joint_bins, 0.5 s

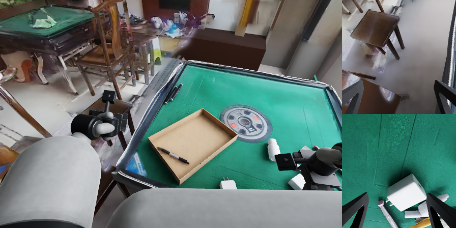R joints -64 86 -98 -117 3 26 -37, 286 -337 81, -1 1 -100, 99 -13 -1, 72. L joints 15 41 8 -131 39 55 19, 519 311 104, 74 14 -66, 1 -98 -20, 89. Torso joints 637. Base. Camera 59 57 605, 70 2 -72, 2 -100 -1

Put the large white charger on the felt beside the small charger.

139 127 147 130 195 165 156 207 128 128 128 128 128 128 128 253 128 128 128 128
